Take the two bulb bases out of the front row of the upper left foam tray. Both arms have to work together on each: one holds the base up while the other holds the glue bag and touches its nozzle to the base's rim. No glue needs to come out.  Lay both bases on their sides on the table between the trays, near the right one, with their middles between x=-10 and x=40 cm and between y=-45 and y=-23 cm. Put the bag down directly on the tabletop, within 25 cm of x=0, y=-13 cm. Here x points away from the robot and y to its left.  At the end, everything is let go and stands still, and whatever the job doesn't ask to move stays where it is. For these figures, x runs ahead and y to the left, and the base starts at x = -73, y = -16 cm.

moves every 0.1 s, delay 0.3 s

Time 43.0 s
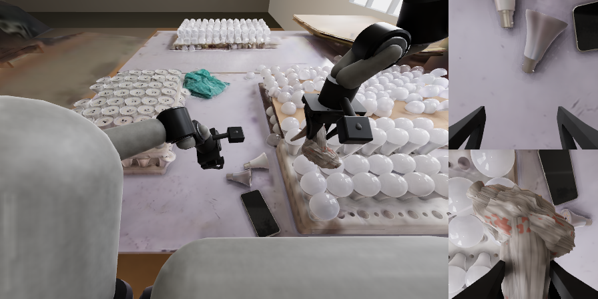C545 R550572330500600499400500504031e601499267 L491611350537589526520520404062e416547278

L447487497502482480500e496441469
L442487502504480482500
L445486508509481483500
L450492506511481483500
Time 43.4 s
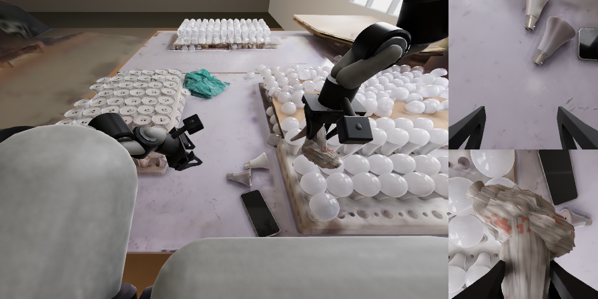C545 R550572330500600499400500504031e601499267 L474605347558572537546508412062e406533261

L452505503511480484500
L455506505513481485500
L460505507513482487500
L464506506512483488500
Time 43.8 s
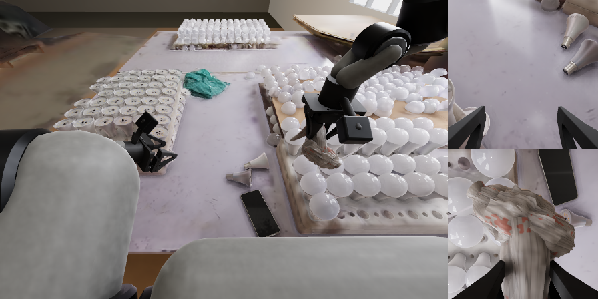C545 R550572330500600499400500504031e601499267 L451602350560546565572504430062e407523254

L477504505509488490500
L483504504507491493500
L492498504504496496500
L497498503
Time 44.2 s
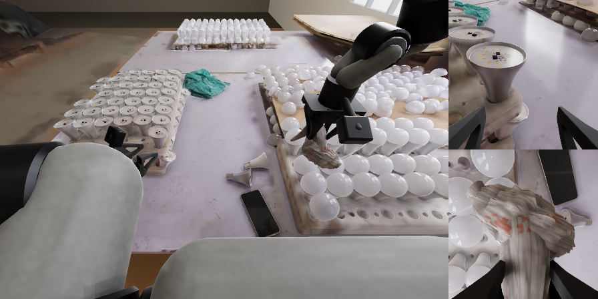C545 R550572330500600499400500504031e601499267 L438604351551527582585502447062e406529255

L500495502
L500495502
L500495502
L500495502
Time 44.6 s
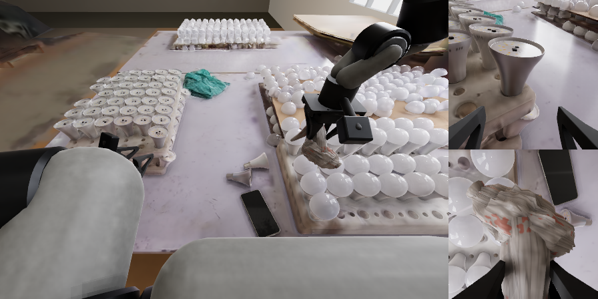C545 R550572330500600499400500504031e601499267 L434605352547521586588500452062e406533255

L500496502
L500497501
L501498501
L501498501
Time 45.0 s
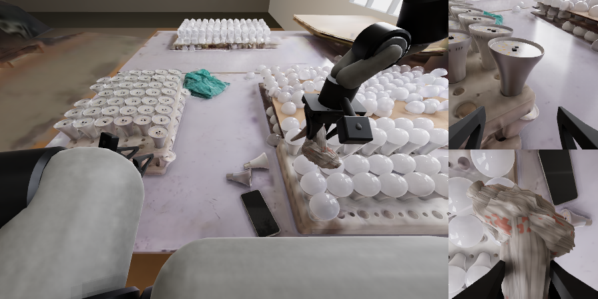C545 R550572330500600499400500504031e601499267 L435605352547521586588500452063e406533255

L500498501
L500498501
L500498501
hold
L502501512
L504503524501499500500
L511506535
L517509537
L517508531
L514505523
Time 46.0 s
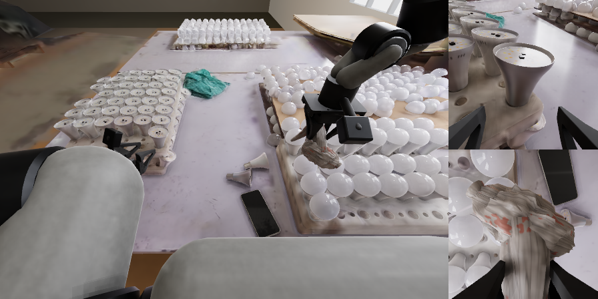C545 R550572330500600499400500504031e601499267 L435606358547521586588500452063e406537256

L506503512501499501460
L501501505501499501460
L498501501500500501468
L498500501500500501472
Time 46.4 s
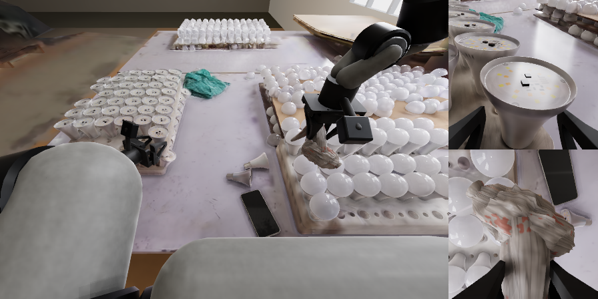C545 R550572330500600499400500504031e601499267 L441608369547520586588499452056e407547260

L498500501500499501472
L498501501500499501472
L498501501
L498500501
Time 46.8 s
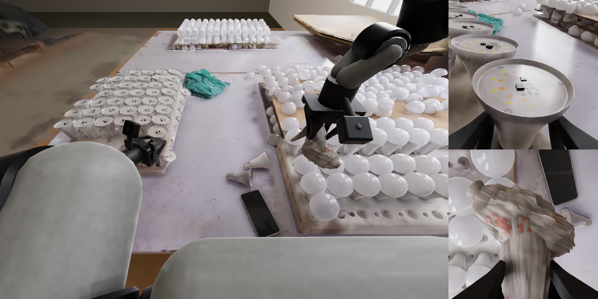C545 R550572330500600499400500504030e601499267 L441608370547520586588500452046e407548260

L498500500
L498500500
L498500500
L498500500
L498500500
L498500500
L500488501
L503476502
R489499504500498500490 L506466491
R478498508500496500490 L509464479
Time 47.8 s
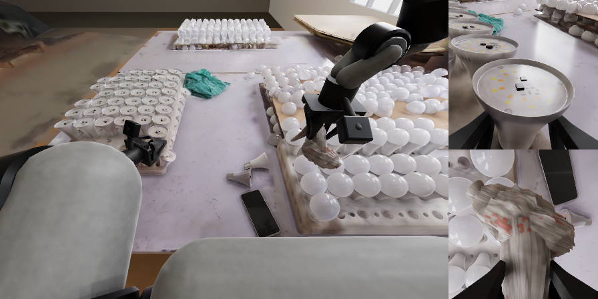C545 R550572330500600499400500504030e600499268 L441608370546521586588500453046e407545260

R460497514500493500490 L513480458500502499490
R451498516500491500490 L515493446500502498490
R442498517500490500490 L536500462500506495490
R440498517500489500490 L554502483500510493490
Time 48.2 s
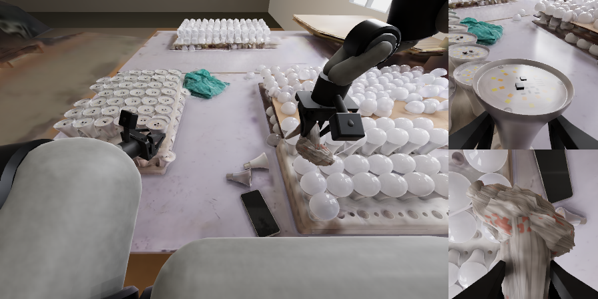C545 R543571333500600500400500499030e597499274 L445596363546519586588501453046e406536258

R439499517499489500490 L567497502501512490490
R439500516499490500490 L569497509501513489490
R443505511499492500490 L565498510502512490490
R447508505499494500490 L561498508502512491490
